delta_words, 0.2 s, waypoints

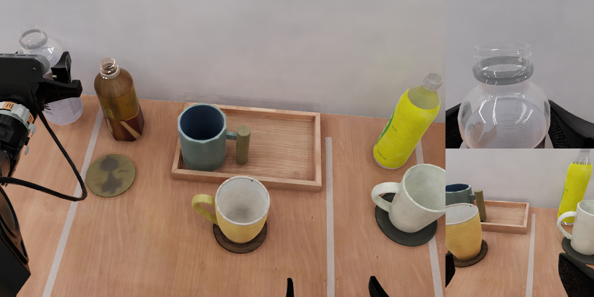R 139 572 155, -1 34 94, 100 -1 1, 100. L -296 537 520, 5 16 99, 100 -1 -5, 69. Camera 703, 0 84 54, 100 0 0

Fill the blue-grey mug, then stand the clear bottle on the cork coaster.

R right 0 L up 10 near 1 tipaway 1 close 41
